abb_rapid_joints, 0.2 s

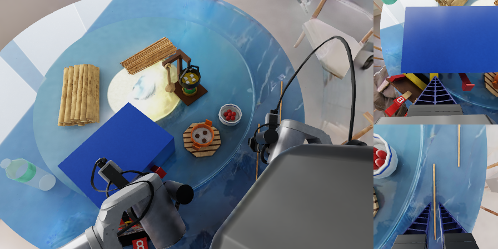R joints 24 -37 4 -140 -10 93 -11, 173 -388 18, 22 -36 -91, -85 -53 1, 20. L joints -85 39 -81 -119 47 89 -18, 382 36 131, 53 2 -85, 5 -100 0, 0. Camera 161 37 825, 31 -34 -89, -74 -67 0
T_ROB_R: MoveAbsJ [23.8,-37.2,4.0,-140.2,-9.6,92.8,-11.2], vmax, fine, tool0;
T_ROB_R: g_MoveTo 20.0;
T_ROB_L: MoveAbsJ [-85.0,39.1,-81.4,-119.1,47.5,89.4,-17.6], vmax, fine, tool0;
T_ROB_L: g_MoveTo 0.0;

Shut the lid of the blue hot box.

T_ROB_R: g_MoveTo 20.1;
T_ROB_L: MoveAbsJ [-85.5,39.2,-81.9,-119.1,47.7,89.0,-17.9], vmax, fine, tool0;
